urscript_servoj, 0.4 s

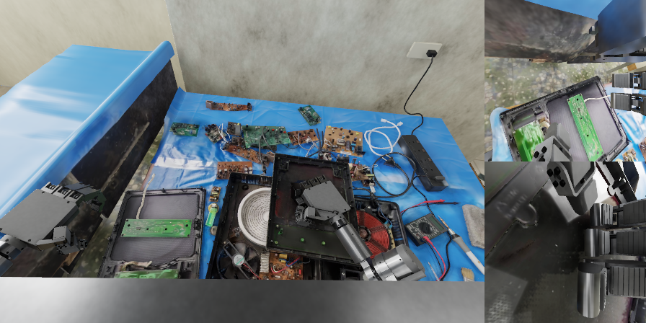R joints -110 115 -88 92 104 -34 51, 427 -179 80, 13 36 -93, -99 14 -9, 0, tips -61 -84 119, -58 -90 114, -31 -92 93, -6 -90 64. L joints -133 -22 34 115 -102 74 -123, 296 415 215, -5 -1 -100, 98 19 -5, 77, tips -58 69 138, -74 156 130, -52 182 130, -11 105 32. Torso joints 35. Base. Camera 59 0 779, 62 1 -78, 1 -100 -1
servoj([-1.9136, 2.0124, -1.5405, 1.5983, 1.8148, -0.5876, 0.8816]) # right
rq_move(255) # right
set_thumb([-0.061, -0.084, 0.119]) # right
set_index([-0.058, -0.090, 0.114]) # right
set_middle([-0.031, -0.092, 0.093]) # right
set_ring([-0.006, -0.090, 0.064]) # right
servoj([-2.3226, -0.3774, 0.5876, 2.0132, -1.7804, 1.2857, -2.1505]) # left
rq_move(102) # left
set_thumb([-0.058, 0.069, 0.138]) # left
set_index([-0.074, 0.156, 0.130]) # left
set_middle([-0.052, 0.182, 0.130]) # left
set_ring([-0.011, 0.105, 0.032]) # left
set_torso([0.035])
set_base([0.000, 0.000, 0.0000])

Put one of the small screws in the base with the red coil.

servoj([-1.9114, 2.0122, -1.5285, 1.5828, 1.8244, -0.5994, 0.8681]) # right
set_index([-0.059, -0.090, 0.114]) # right
rq_move(101) # left
set_index([-0.074, 0.155, 0.129]) # left
set_middle([-0.052, 0.181, 0.130]) # left
set_base([0.000, 0.000, 0.0004])
